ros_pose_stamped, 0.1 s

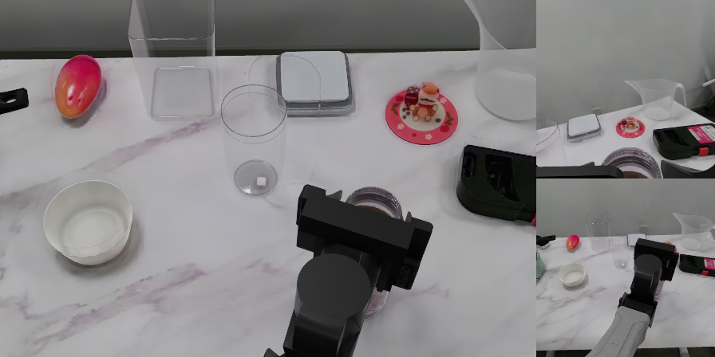R 267 -232 193, 76 -65 -2, -65 -76 -1, 72. Camera -71 8 813, 55 -20 -81, -34 -94 0
pose: {position: {x: 0.2673, y: -0.2322, z: 0.1927}, orientation: {x: 0.667, y: -0.251, z: 0.658, w: 0.243}}
gripper: {position: 0.0722}

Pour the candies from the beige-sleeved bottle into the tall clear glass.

pose: {position: {x: 0.2668, y: -0.2329, z: 0.1900}, orientation: {x: 0.669, y: -0.252, z: 0.657, w: 0.242}}
